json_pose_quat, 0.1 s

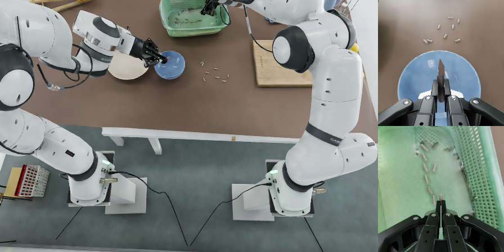R 724 -32 50, 17 44 -88, 99 -4 17, 4. L 417 127 88, 7 -76 -65, -100 -10 1, 11. Camera -199 -11 923, 37 2 -93, 5 -100 0
{"right": {"position": [0.724, -0.032, 0.050], "rotation": [0.100, -0.685, -0.686, -0.223], "gripper": 0.004}, "left": {"position": [0.417, 0.127, 0.088], "rotation": [0.285, 0.673, -0.609, 0.309], "gripper": 0.011}}

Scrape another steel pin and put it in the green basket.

{"right": {"position": [0.730, -0.041, 0.036], "rotation": [0.071, -0.694, -0.685, -0.208], "gripper": 0.000}, "left": {"position": [0.416, 0.126, 0.088], "gripper": 0.000}}
